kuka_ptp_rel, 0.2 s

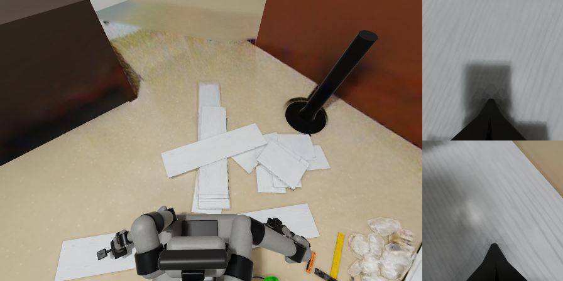R joints 14 71 -37 -53 22 -59 -37, 142 -419 20, 31 62 -72, 90 -44 1, 0. L joints -14 -18 118 -87 -6 34 5, 11 506 20, -24 50 -83, 90 44 0, 0. Camera 34 -36 1331, 49 -3 -87, -2 -100 2

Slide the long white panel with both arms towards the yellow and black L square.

R: PTP_REL {A1 0.15, A2 0.06, A3 0.37, A4 0.87, A5 1.25, A6 0.42, A7 -0.44}
L: PTP_REL {A1 -0.60, A2 -0.98, A3 0.69, A4 -0.79, A5 0.11, A6 0.17, A7 0.39}
